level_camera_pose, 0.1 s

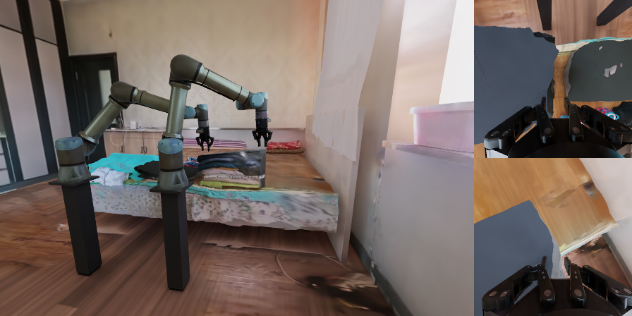R 166 152 1277, 7 99 10, 78 0 -62, 43. L -232 207 1458, 3 99 13, -96 0 28, 45. Camera 438, 0 18 98, 100 0 0
R541538569507599510578500438043 L442552614503599513404500528045

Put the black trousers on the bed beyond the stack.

R542539569507599510578500438044 L442552615503599513404500529044
